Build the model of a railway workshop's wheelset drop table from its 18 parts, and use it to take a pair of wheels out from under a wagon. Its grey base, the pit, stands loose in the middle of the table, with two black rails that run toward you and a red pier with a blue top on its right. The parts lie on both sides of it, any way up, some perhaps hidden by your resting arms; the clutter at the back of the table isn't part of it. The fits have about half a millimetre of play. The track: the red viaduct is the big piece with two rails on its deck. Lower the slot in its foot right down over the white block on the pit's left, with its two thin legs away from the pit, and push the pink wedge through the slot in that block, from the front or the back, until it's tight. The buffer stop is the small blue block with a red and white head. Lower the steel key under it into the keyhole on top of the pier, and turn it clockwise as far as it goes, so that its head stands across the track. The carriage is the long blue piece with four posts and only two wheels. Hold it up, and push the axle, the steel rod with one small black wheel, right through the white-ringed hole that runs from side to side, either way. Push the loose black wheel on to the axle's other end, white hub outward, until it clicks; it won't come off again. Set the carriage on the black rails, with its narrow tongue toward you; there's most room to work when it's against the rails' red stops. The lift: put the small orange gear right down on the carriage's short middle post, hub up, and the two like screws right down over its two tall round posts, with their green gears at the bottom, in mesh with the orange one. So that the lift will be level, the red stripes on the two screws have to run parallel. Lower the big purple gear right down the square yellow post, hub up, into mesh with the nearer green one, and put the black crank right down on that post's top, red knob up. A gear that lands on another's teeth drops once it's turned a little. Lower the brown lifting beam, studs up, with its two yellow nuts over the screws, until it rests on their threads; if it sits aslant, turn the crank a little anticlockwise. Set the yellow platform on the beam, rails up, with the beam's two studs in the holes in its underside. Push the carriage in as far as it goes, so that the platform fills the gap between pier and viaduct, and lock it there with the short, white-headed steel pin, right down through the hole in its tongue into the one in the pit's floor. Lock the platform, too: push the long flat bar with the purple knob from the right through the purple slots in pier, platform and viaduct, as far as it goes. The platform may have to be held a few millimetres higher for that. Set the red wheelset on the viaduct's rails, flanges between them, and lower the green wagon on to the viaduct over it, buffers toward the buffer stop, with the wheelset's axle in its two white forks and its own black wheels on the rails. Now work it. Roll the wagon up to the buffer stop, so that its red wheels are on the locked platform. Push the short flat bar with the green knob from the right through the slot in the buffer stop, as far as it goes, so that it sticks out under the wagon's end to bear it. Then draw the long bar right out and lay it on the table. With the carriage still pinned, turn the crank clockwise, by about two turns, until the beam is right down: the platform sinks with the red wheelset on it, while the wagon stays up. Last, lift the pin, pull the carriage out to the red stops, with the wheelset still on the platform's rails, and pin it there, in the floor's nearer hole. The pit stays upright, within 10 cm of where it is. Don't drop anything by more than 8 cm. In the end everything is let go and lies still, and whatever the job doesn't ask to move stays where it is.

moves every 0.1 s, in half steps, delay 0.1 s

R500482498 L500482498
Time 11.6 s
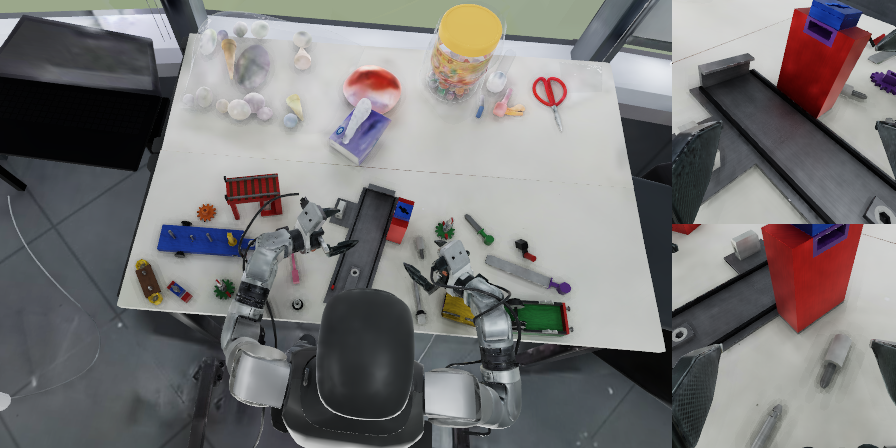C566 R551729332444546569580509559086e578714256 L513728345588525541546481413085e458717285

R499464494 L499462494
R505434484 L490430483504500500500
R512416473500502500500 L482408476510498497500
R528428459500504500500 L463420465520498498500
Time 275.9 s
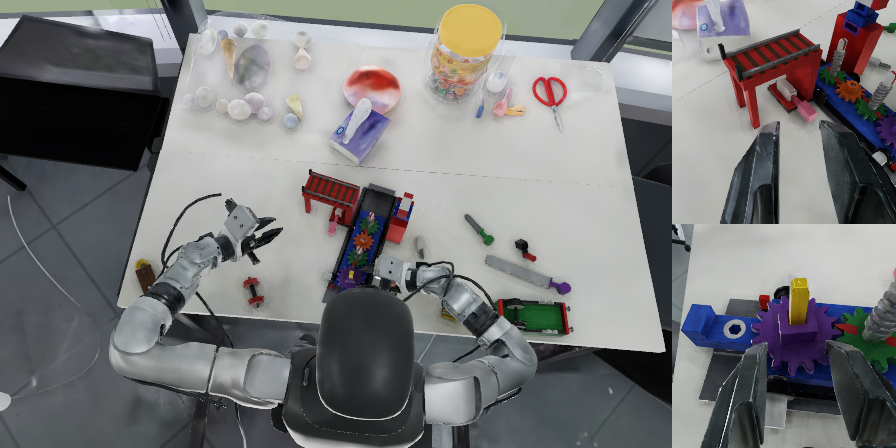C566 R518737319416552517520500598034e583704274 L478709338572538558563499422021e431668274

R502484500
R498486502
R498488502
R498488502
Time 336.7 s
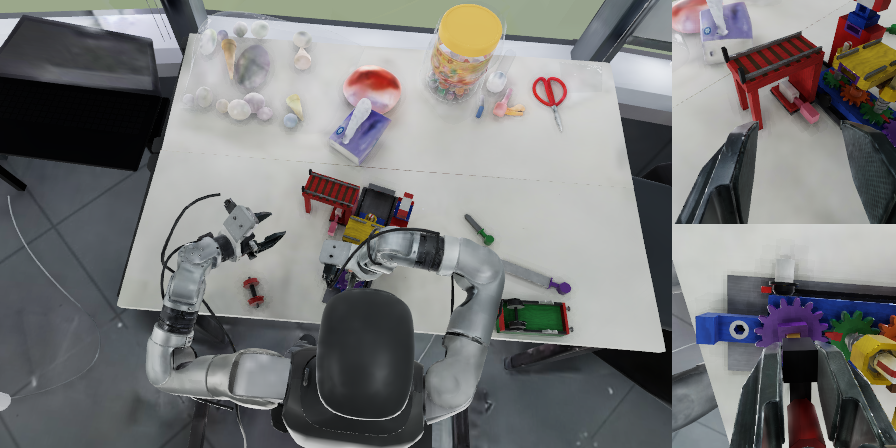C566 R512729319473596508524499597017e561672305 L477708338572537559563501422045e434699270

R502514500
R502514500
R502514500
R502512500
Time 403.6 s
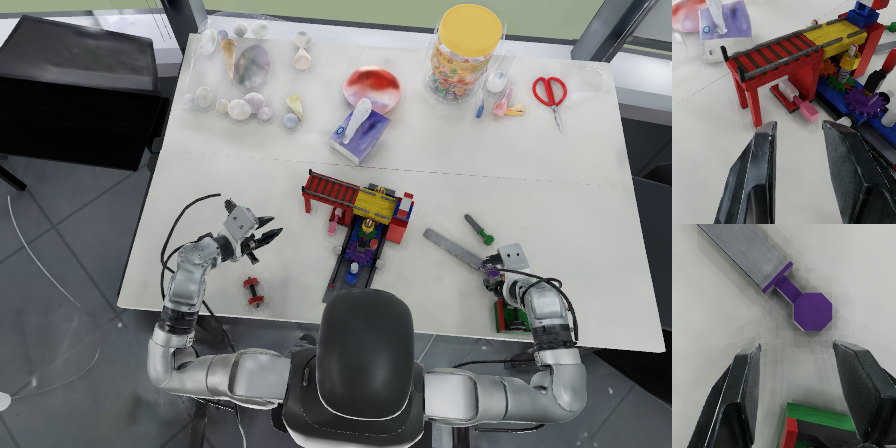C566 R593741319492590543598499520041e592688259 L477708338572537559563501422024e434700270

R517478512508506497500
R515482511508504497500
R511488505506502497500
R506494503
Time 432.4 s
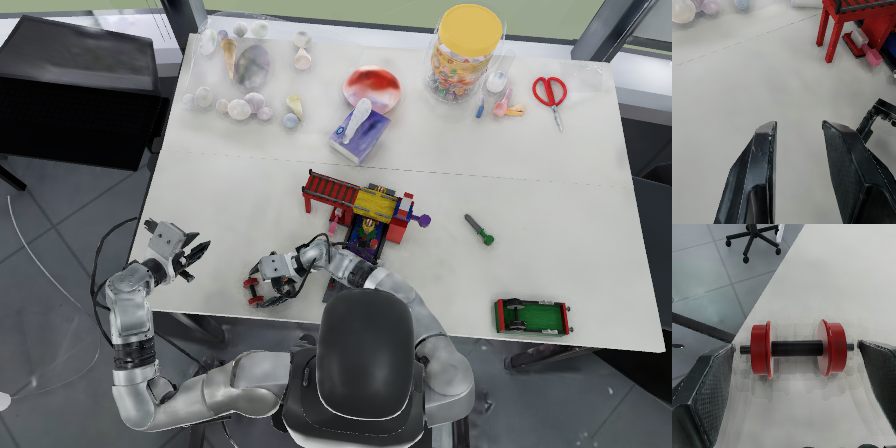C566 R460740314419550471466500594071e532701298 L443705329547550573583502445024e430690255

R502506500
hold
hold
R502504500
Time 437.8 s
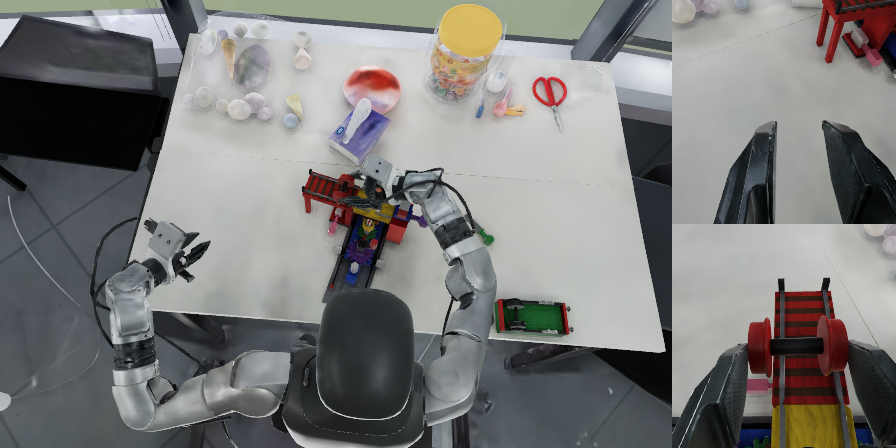C566 R510710360417550526531502595054e562684304 L443705329547550573583502445024e430690255

R517516512
R517516512502504496490
R513514507
R510510503
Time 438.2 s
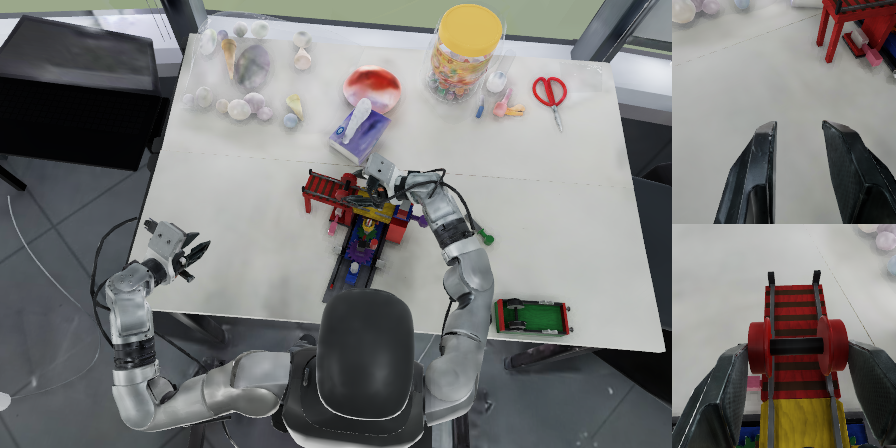C566 R511711362418550528532501595054e561684304 L443705329547550573583502445024e430690255

R508506503
R508504503
R508506503
R506504503
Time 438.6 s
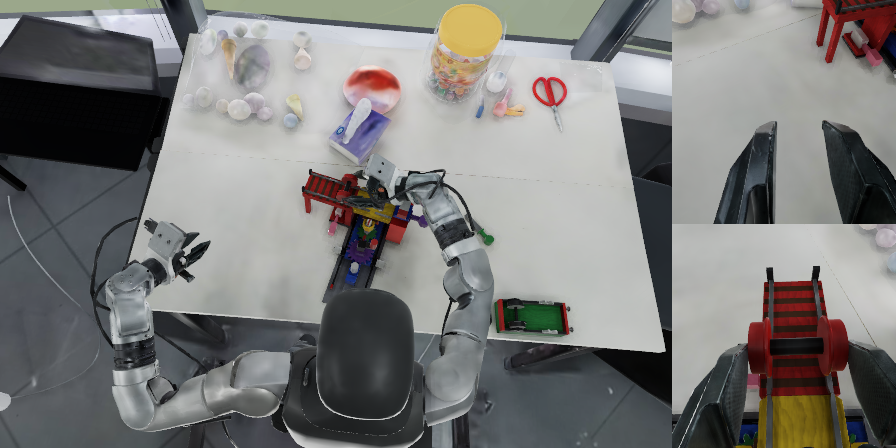C566 R512712362418550528533501595054e561685304 L443705329547550573583502445024e430690255

R506504503
R504502502
hold
hold
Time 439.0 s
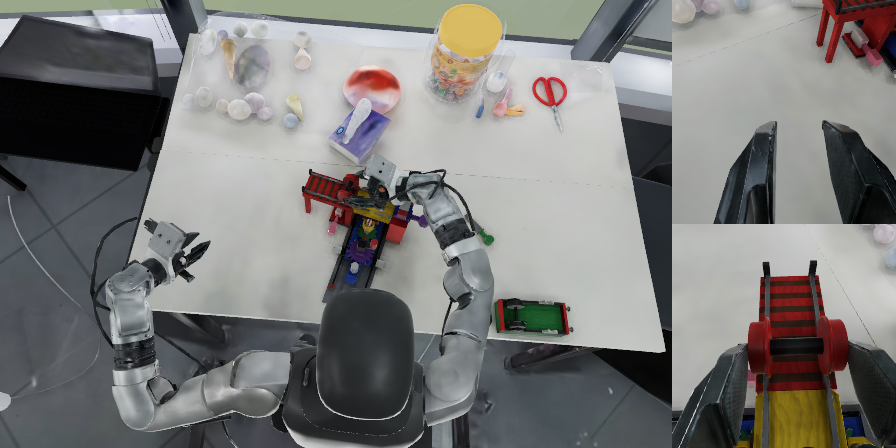C566 R512713362419551528533501594054e561685304 L443705329547550573583502445024e430690255

hold
R502504500
R504508500498502500490
R504508502
R504508500
R502504500
R500504500
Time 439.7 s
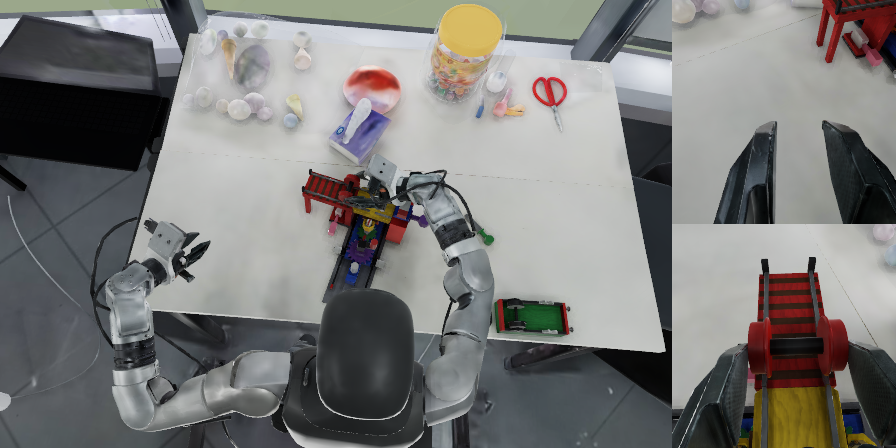C566 R513713362419551528534501594054e561685304 L443705329547550573583502445024e430690255

hold
hold
hold
hold
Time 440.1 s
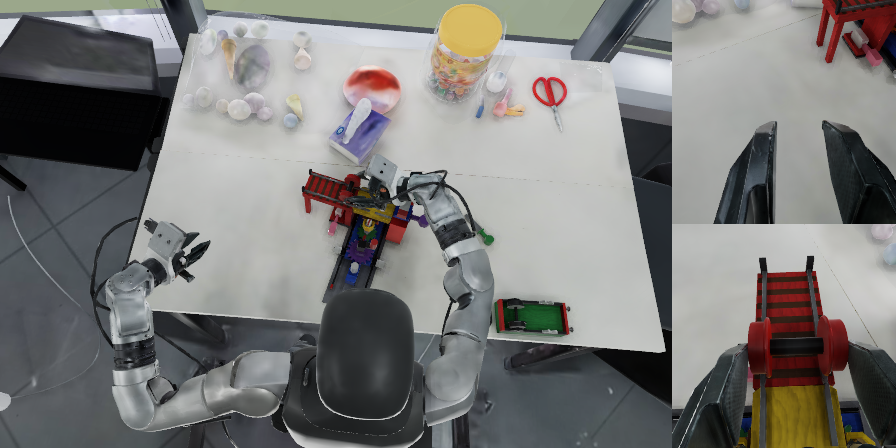C566 R513713363419551529534501594054e561685304 L443705329547550573583502445024e430690255

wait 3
R500504498
R498508498
R498506496
hold
hold
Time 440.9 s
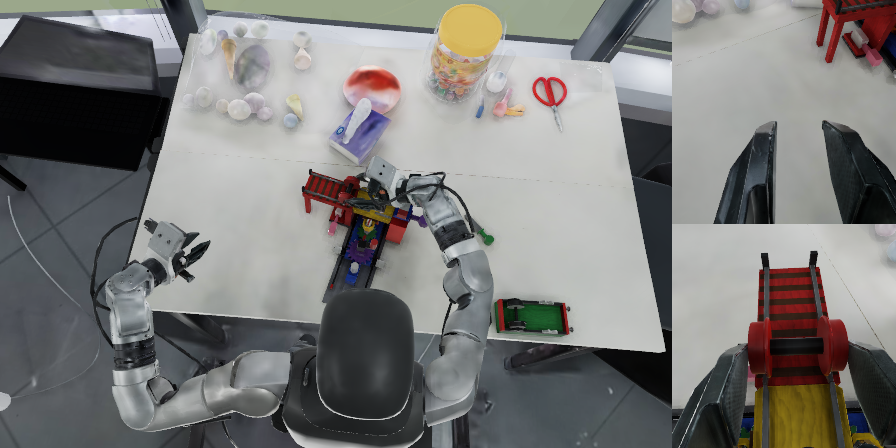C566 R513715362419551528534502594054e561686304 L443705329547550573583502445024e430690255

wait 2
R502494502
R502490504
R502488504500498500490
R502488504
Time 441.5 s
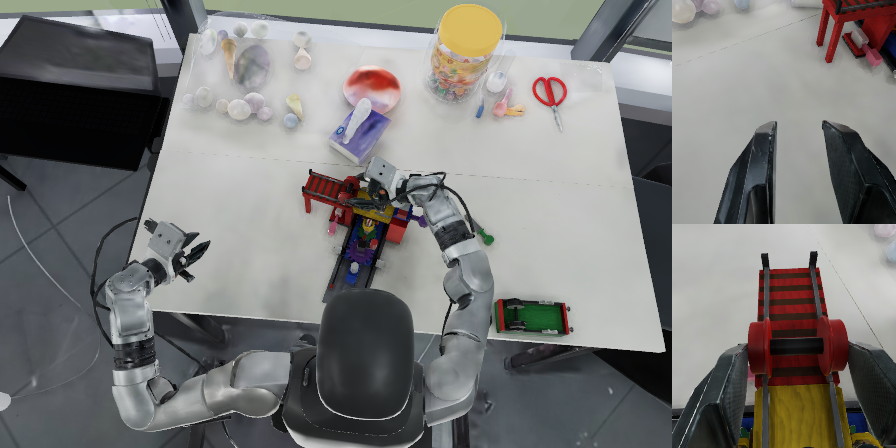C566 R513714362419551528534501594054e561686304 L443705329547550573583502445024e430690255

R498494502
R496500500
R498504500
R498504500
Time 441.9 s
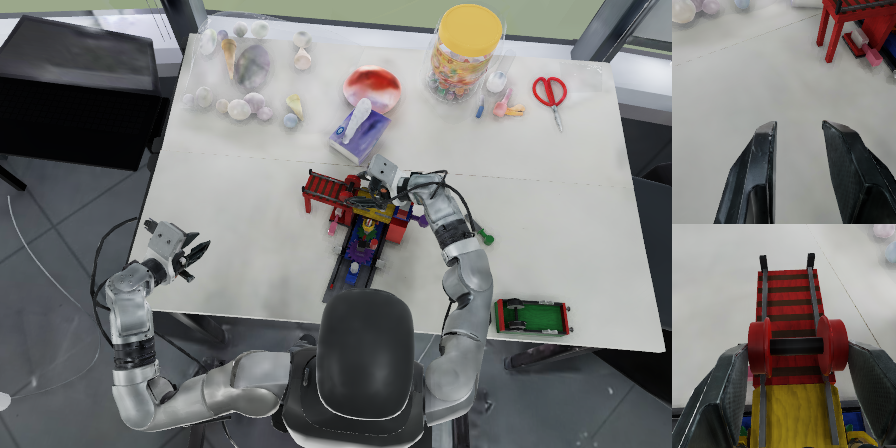C566 R513714363419551528534502594054e561685304 L443705329547550573583502445024e430690255

R498504500
R498504500
hold
hold
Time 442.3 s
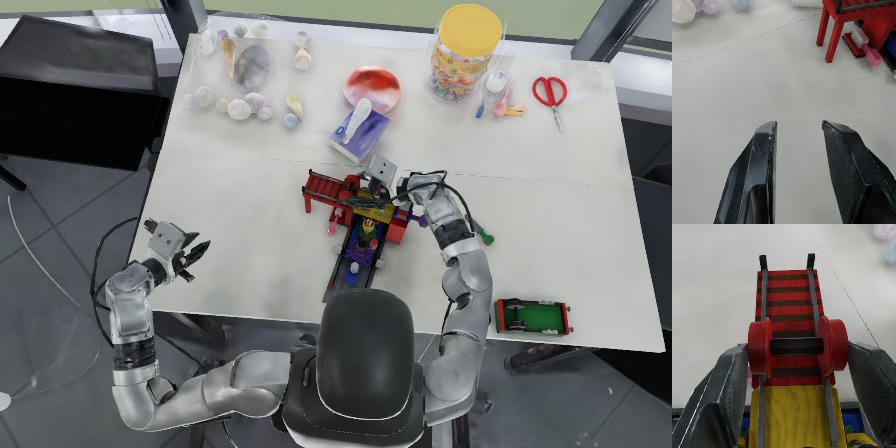C566 R513714363419551528533501594054e561685304 L443705329547550573583502445024e430690255

R498506498
R498508496
R500508496
R498506498
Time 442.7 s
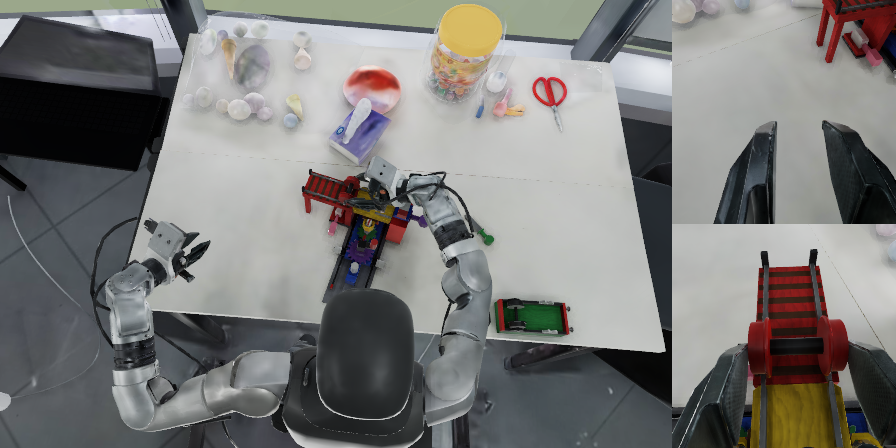C566 R513715362419551528533502594054e561686304 L443705329547550573583502445024e430690255

R500504500
R502506500
R500506500
R500504500
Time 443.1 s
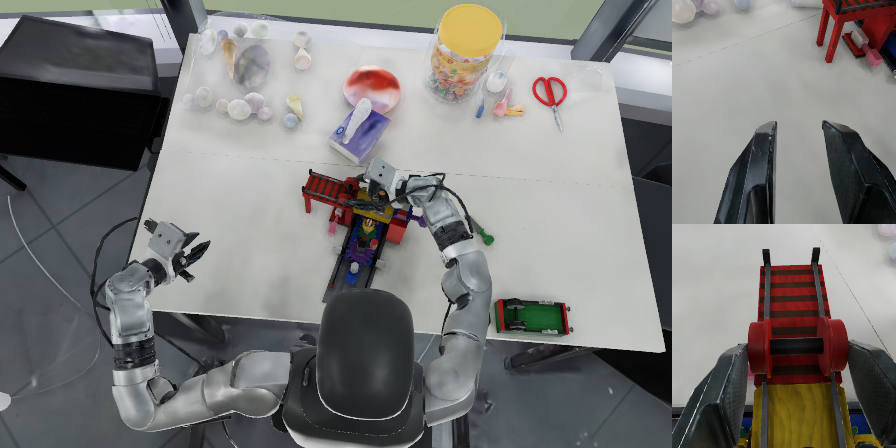C566 R513716362419551528533501594054e561686304 L443705329547550573583502445024e430690255

R502504500
R502504500
hold
hold
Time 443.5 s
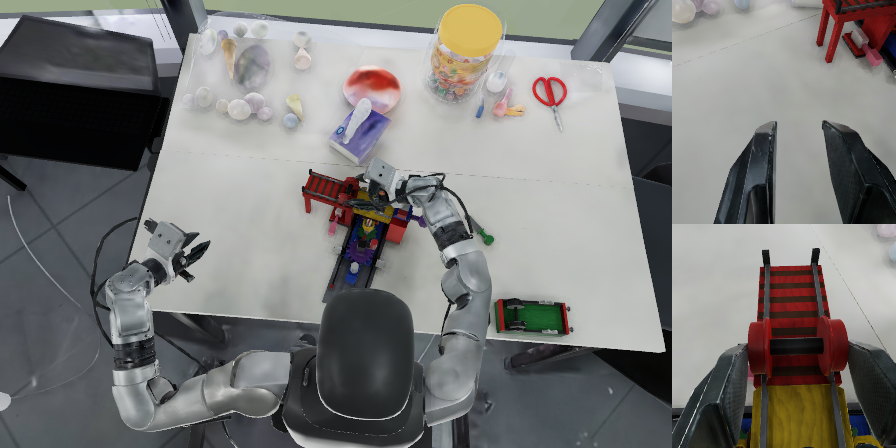C566 R513716362418551528533501594054e560686304 L442705329547550573583502445024e430690255

hold
hold
R500502498500502500514
R500502498500502500513
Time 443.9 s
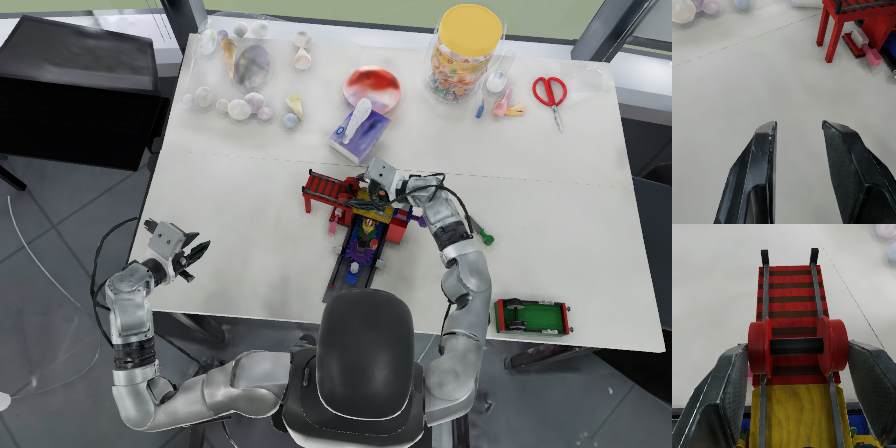C566 R513716362419551528533501594055e561686304 L442705329547550573583502445024e430690255

R504498496500500500509
R510488497
R529474491
R543464484
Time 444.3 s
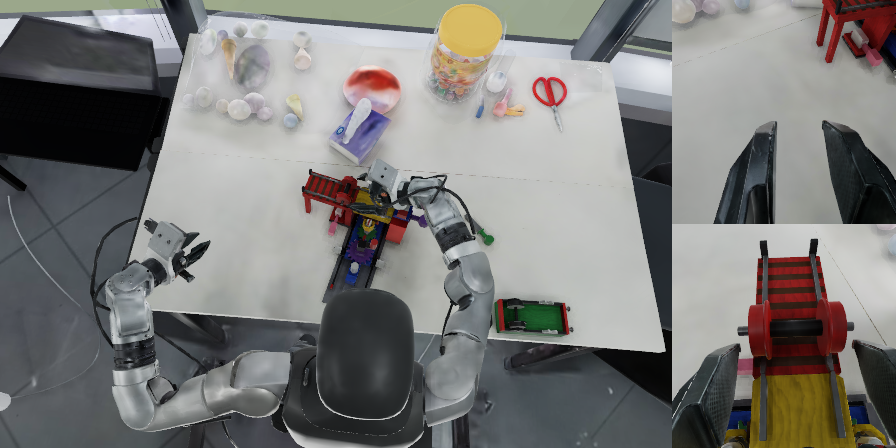C566 R515716362420552529534501594065e562686303 L442705329547550573583502445024e430690255

R529470485
R503482490
R492490497
R496492498
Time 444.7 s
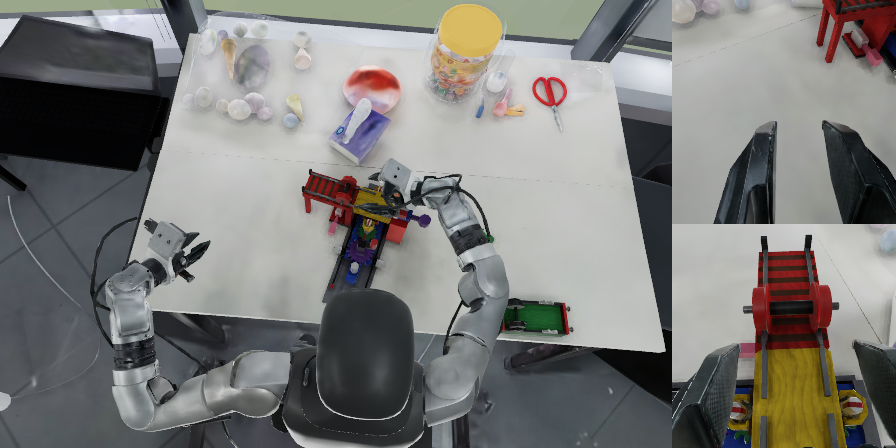C566 R520713360420553529534500594065e567685301 L442705329547550573583502445024e430690255

R496492500
R498492500
R500494502
R500496500
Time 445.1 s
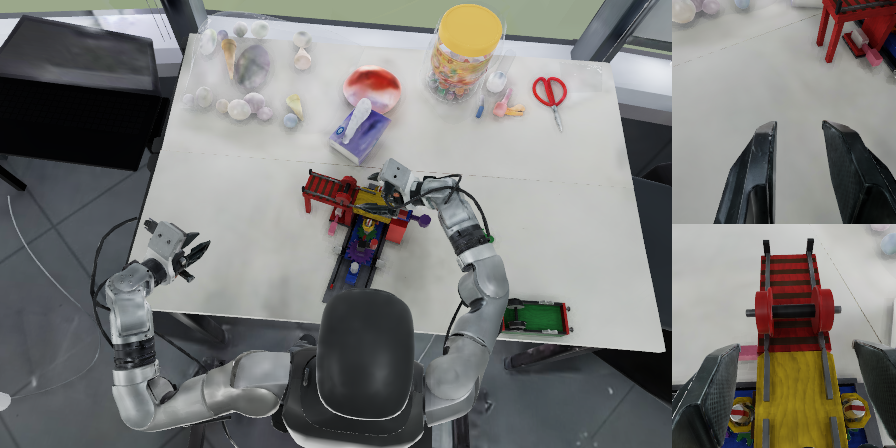C566 R519713360419552528534501594065e567685301 L442705329547550573583502445024e430690255

hold
hold
hold
hold
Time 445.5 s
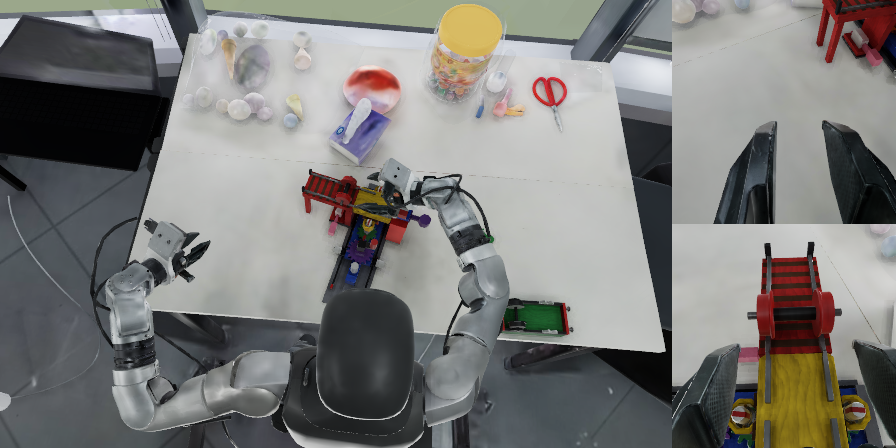C566 R519712360419551528533501594065e568685301 L442705329547550573583502445024e430690255

R508488481500500498519
R516478460499498494519
R523474440497496490510
R524476432497494486500
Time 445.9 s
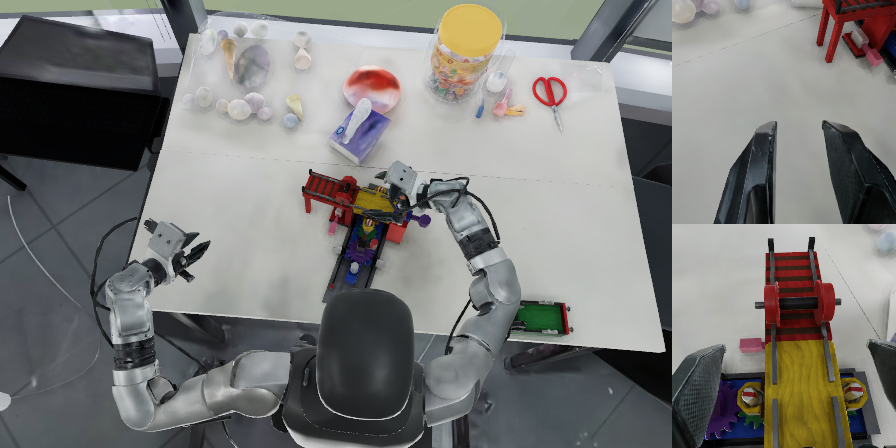C566 R523710356420553529534500594083e573683298 L442705329547550573583502445024e430690255

R526478429497492486500
R534482431497492484500
R538488430494492482500
R540492434494492480500
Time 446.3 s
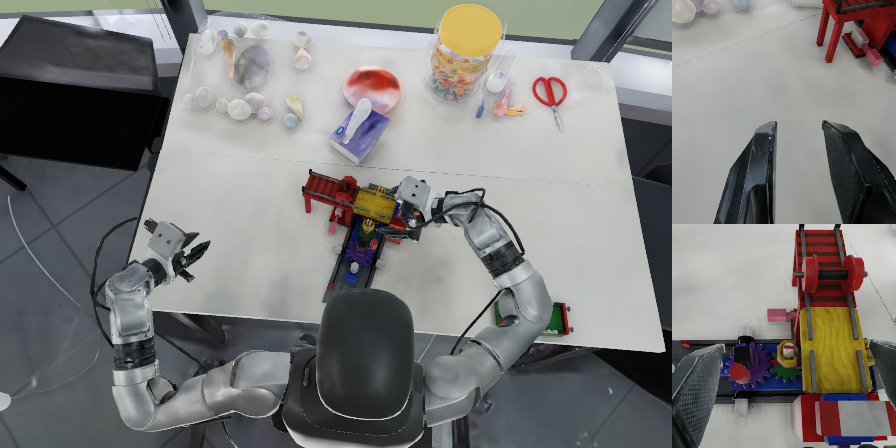C566 R530706345425561526532498595084e582678290 L442705329547550573583502445024e430690255

R544496436494492478500
R549498439494492478500
R551502441496492476500
R555508445496492474500
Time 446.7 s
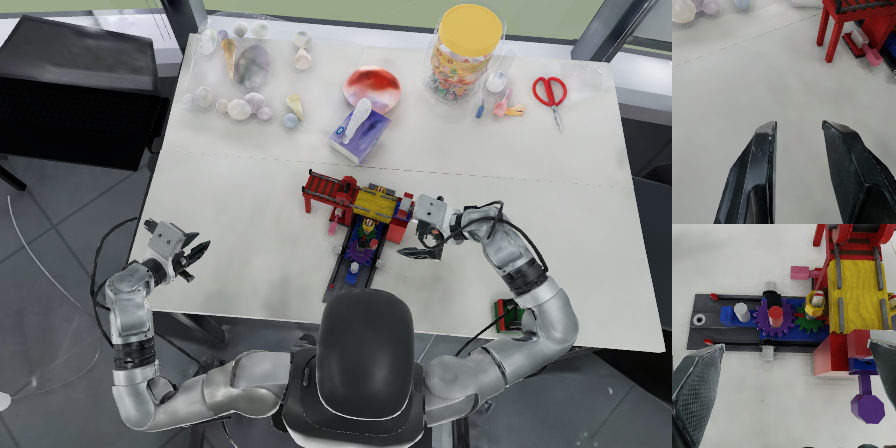C566 R539705333433571521528498596084e587673282 L442705329547550573583502445024e430690255

R562514448495494472500
R562516452496494474500
R564520454495492472500
R566526454493492472500
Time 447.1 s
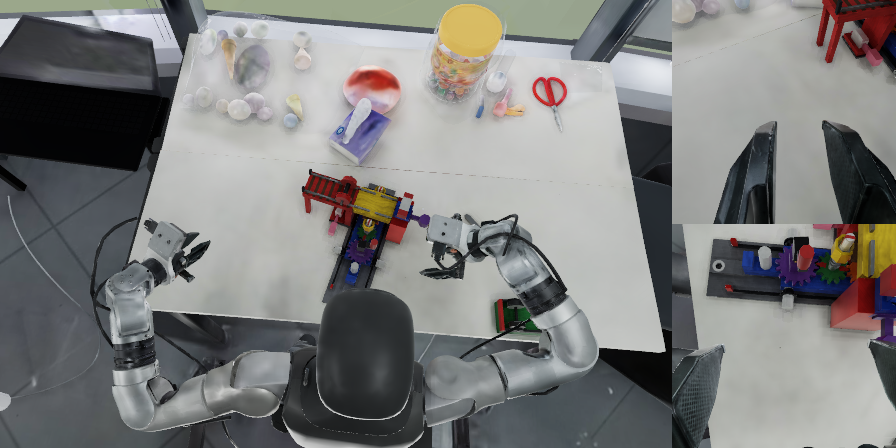C566 R549706323444581516523497597084e590669273 L442705329547550573583502445024e430690255

R568530458493492472500
R571532459493494472500
R573534461495494472500
R571534463495494472500
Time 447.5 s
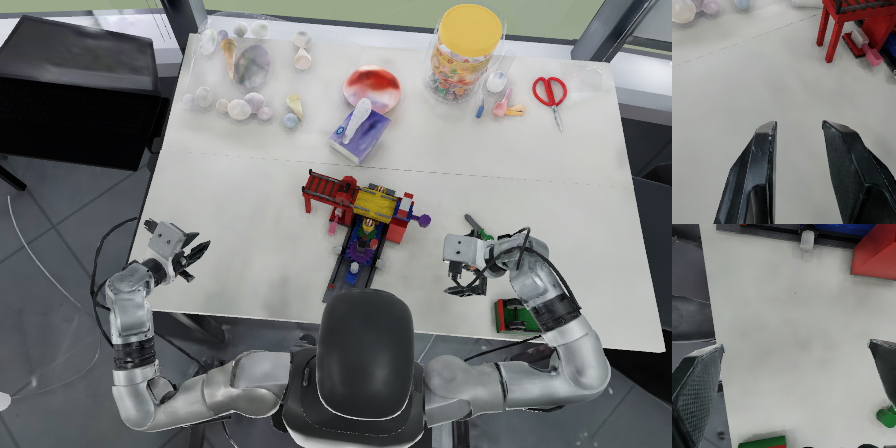C566 R561710315456589511518497598084e591666265 L442705329547550573583502445024e430690255

R571538465493492472500
R573540467493492470500
R577540467493494472500
R579542469493496472500
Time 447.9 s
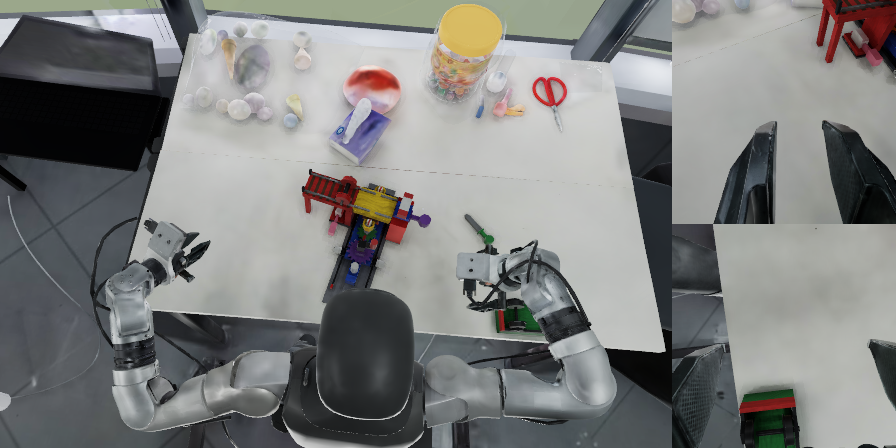C566 R572715309470595507513497599084e591664260 L442705329547550573583502445024e430690255

R579542469493494472500
R578544471493494472500
R578544473495496472500
R570542477496498476500
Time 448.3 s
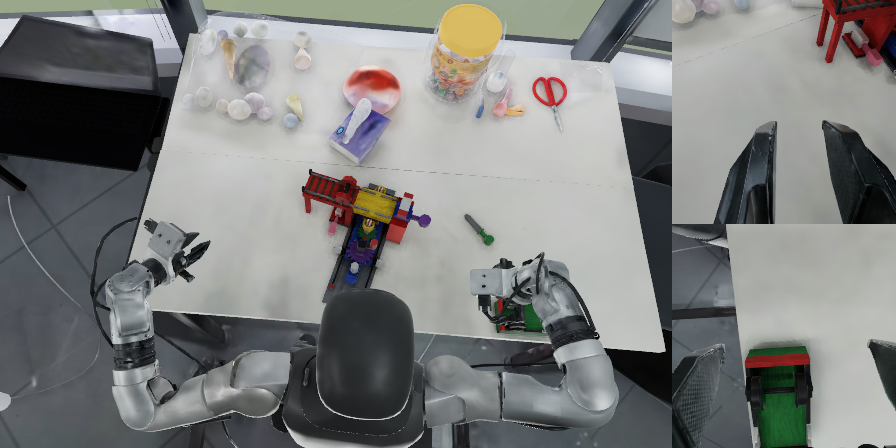C566 R584722304484599503508499600084e590663257 L442705329547550573583502445024e430690255

R562536480496498478500
R555530483494498482500
R543524484495500486500
R533524487495500490500
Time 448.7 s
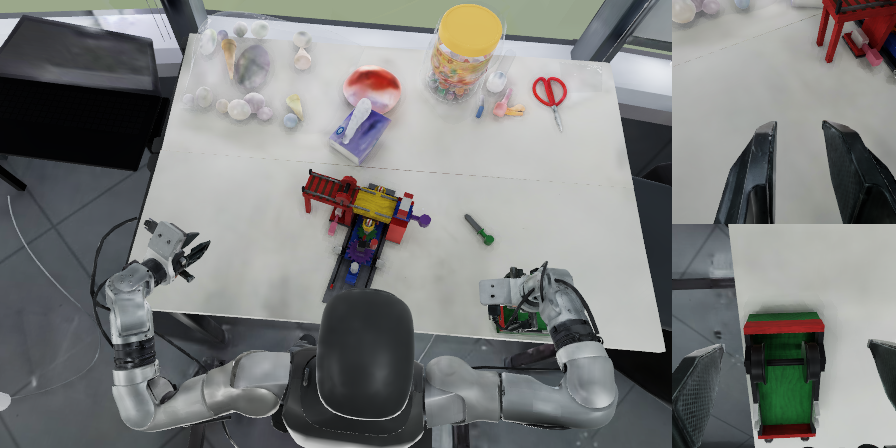C566 R592727302495600501506499600084e590664257 L442705329547550573583502445024e430690255

R525524488497502492500
R521524490497502494500
R517524490495502494500
R517522490495502494500
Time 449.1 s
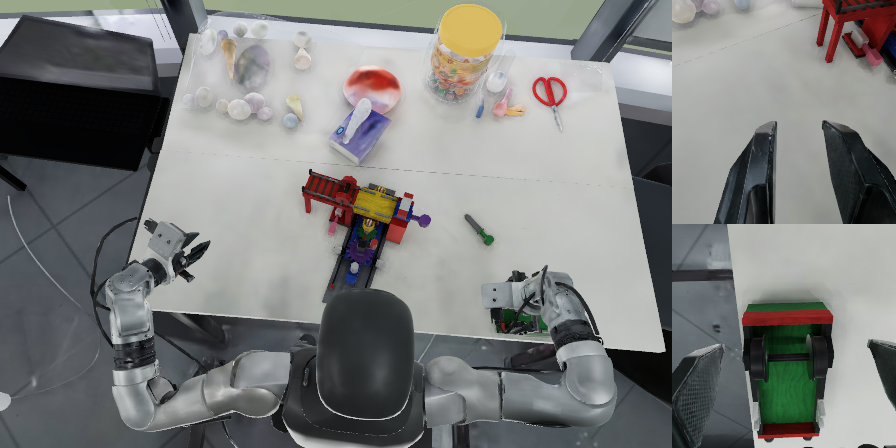C566 R595730301497600501505499600084e591664258 L442705329547550573583502445024e430690255

R519522490495502494500
R521522490497502494500
R517516490497502494500
R513510491
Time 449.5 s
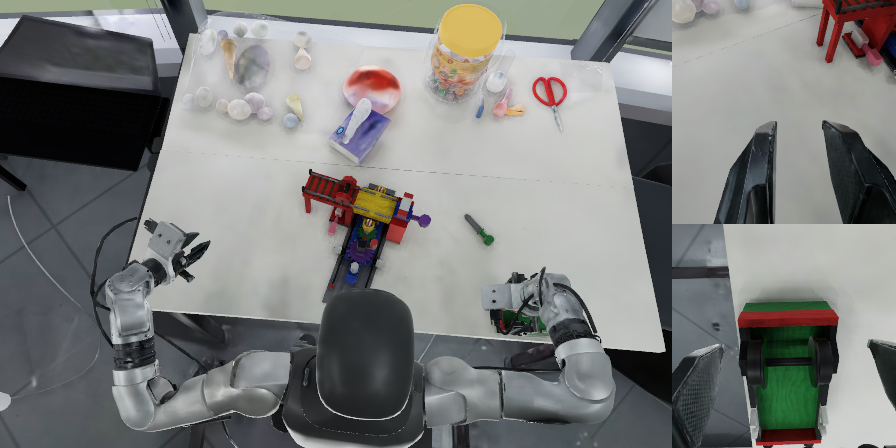C566 R596733301498600501505499600084e591665259 L442705329547550573583502445024e430690255

R511508491
R511508489
R511506491
R511506489
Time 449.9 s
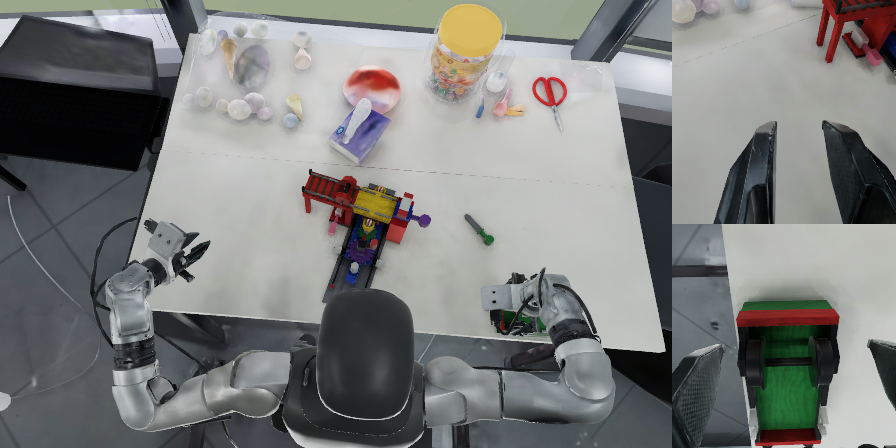C566 R596733301499600501505499600084e591666259 L442705329547550573583502445024e430690255

R509504493
R506504495
R504502498
hold
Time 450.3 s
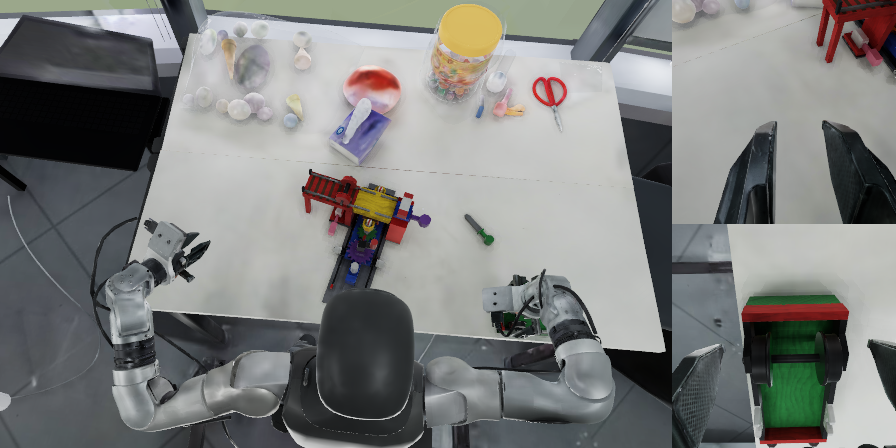C566 R597734300500600500506500600084e591666259 L442705329547550573583502445024e430690255

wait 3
R504512500
R506522501
R506520501
R504518502
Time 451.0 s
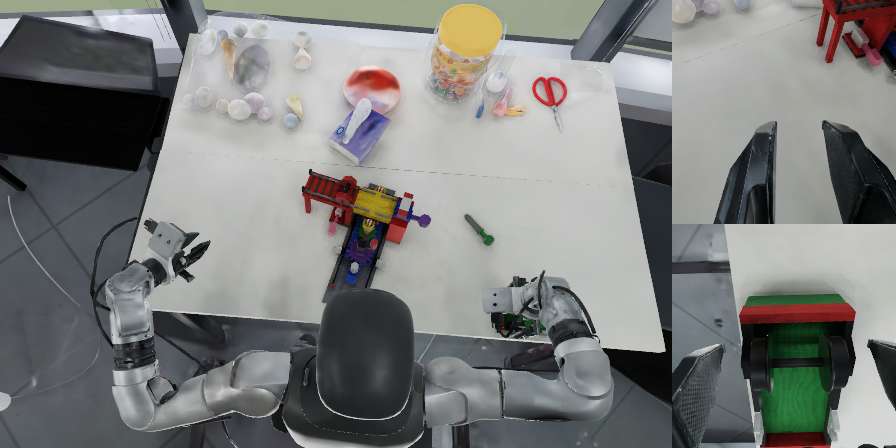C566 R598736300500600499506501600084e591667260 L442705329547550573583502445024e430690255

R502518500
R500518500
R500516500
R500512500
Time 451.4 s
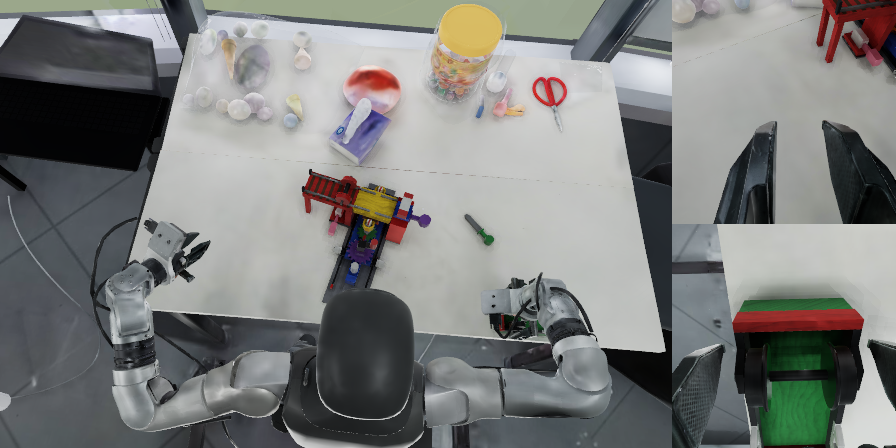C566 R598740300500600499506501600084e592668261 L442705329547550573583502445024e430690255

R500512500
R500514500
R500512500
R502506500
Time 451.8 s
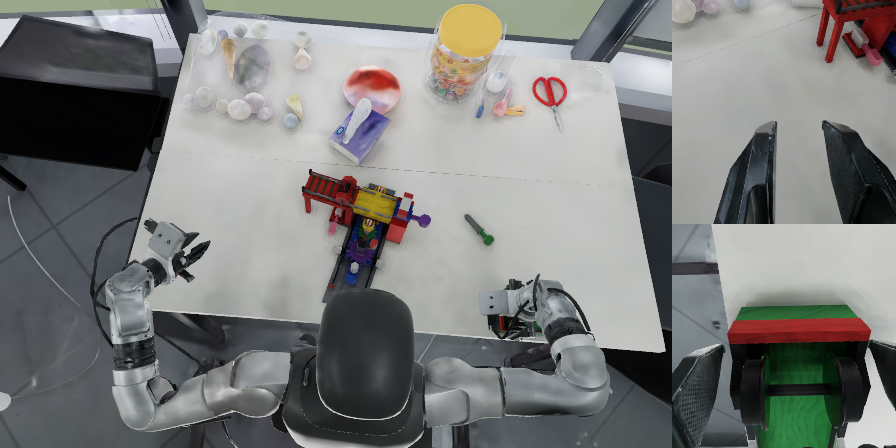C566 R598742300500600499506501600084e592669261 L442705329547550573583502445024e430690255

hold
hold
hold
hold
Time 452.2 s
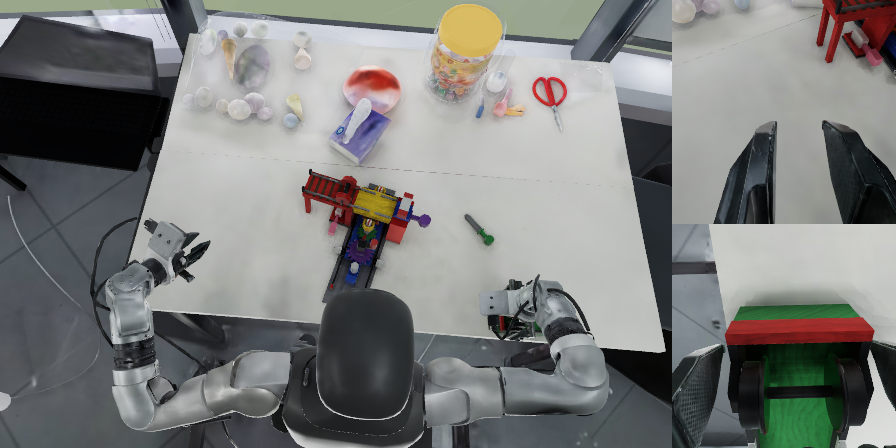C566 R598742300500600500506500600084e592670262 L442705329547550573583502445024e430690255

R500500500500500500470
R500500500500500500470
R500500500500500500482
R500500500500500500485
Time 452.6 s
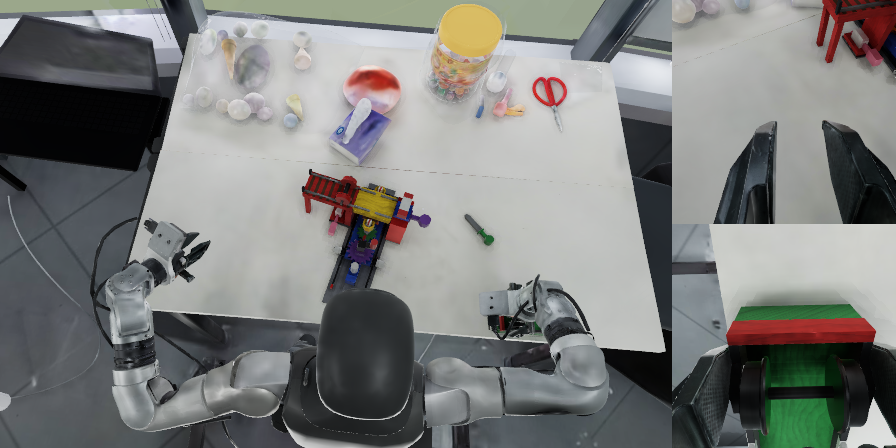C566 R598743300500600499506501600070e592669262 L442705329547550573583502445024e430690255

R500500500500500500485
R500500500500500500485
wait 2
R500484500
R500468500
R498448500
R494440503
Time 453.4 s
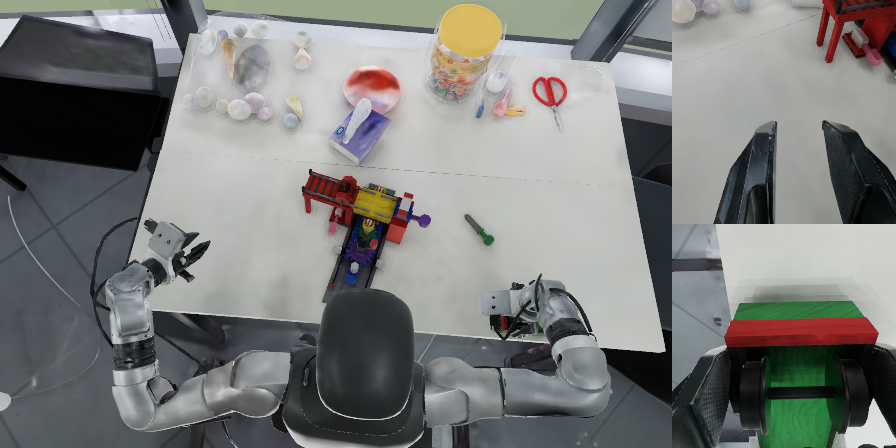C566 R599740300502600499506501600070e592668261 L442705329547550573583502445024e430690255

R490458505
R490480505
R494492505
R496494504
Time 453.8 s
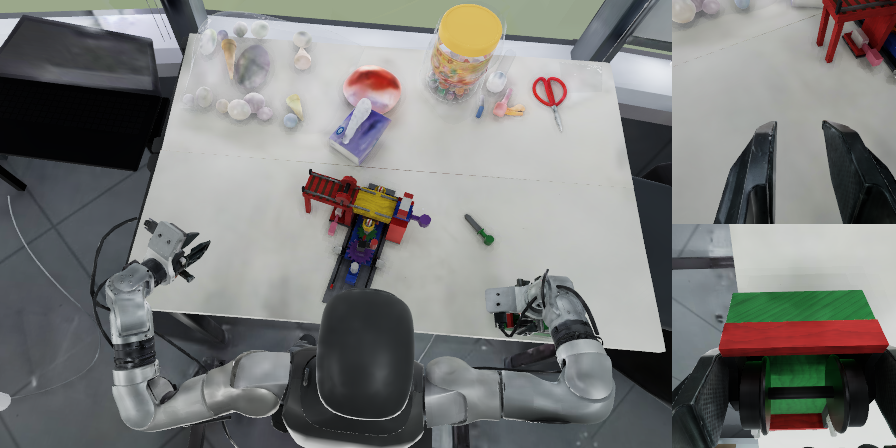C566 R599734300501600499506501600070e591666259 L442705329547550573583502445024e430690255

R496494504
R498496504
hold
hold
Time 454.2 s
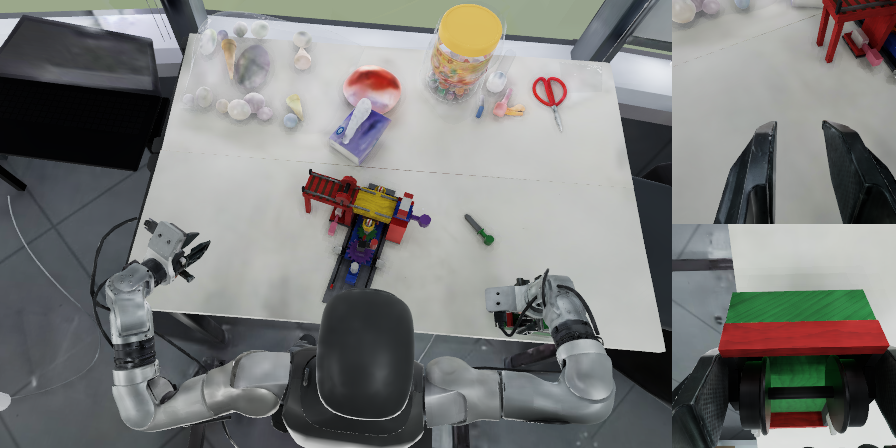C566 R598733300501600500506500600070e591665258 L442705329547550573583502445024e430690255

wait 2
R491478507506496497490
R481456516510492497490
R462426528516484495490
R447408537519478492490
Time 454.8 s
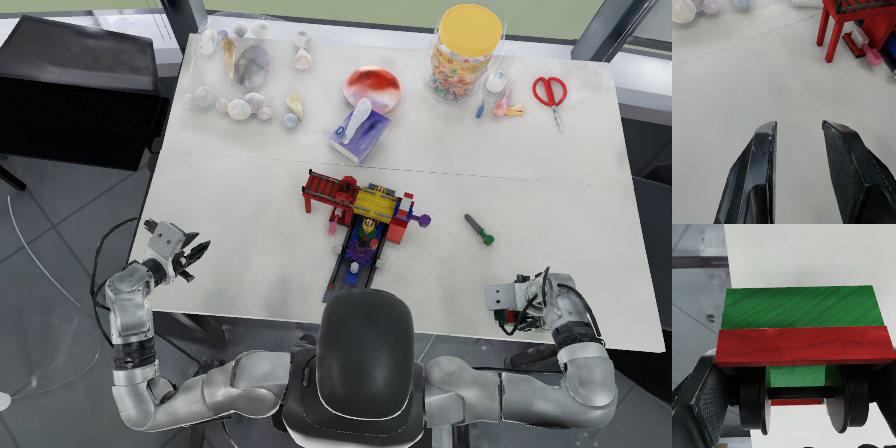C566 R597728302502600504503496600070e590663257 L442705329547550573583502445024e430690255

R438400544523472490490
R432402546525470488490
R432408548527470487490
R432410550529470485490
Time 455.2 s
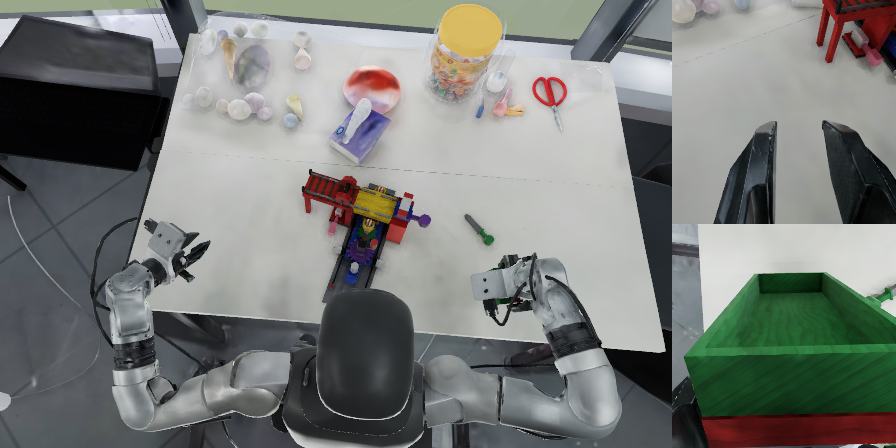C566 R586710310506598519486482597070e589661254 L442705329547550573583502445024e430690255

R433420552529468485490
R437426552531470485490
R437436552533470485490
R437442554533472485490
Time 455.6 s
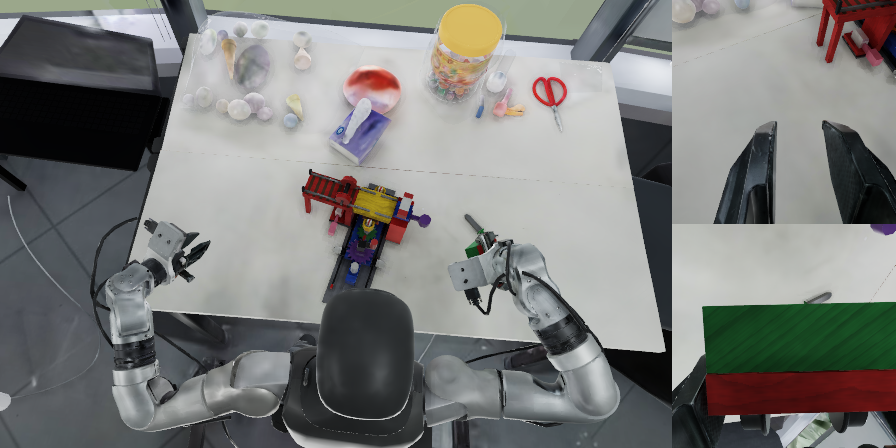C566 R573696319507592538465467588070e590663260 L442705329547550573583502445024e430690255

R439452554531472485490
R443460553531474485490
R465474537523484490490
R461480540525482490490
